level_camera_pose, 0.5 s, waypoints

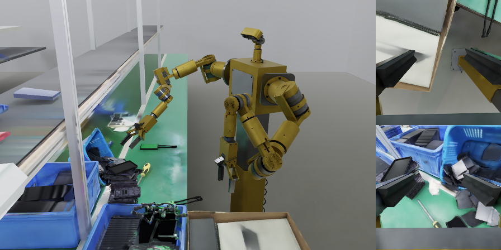R -341 739 1680, -61 54 -58, -61 15 78, 89. L 162 750 1271, -2 100 2, -34 -2 94, 91. Camera 934, 0 34 94, 100 0 0
R415685670439554442439515578089 L541687568498600502466498594091

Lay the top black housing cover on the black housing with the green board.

R425683635440542432427504568091
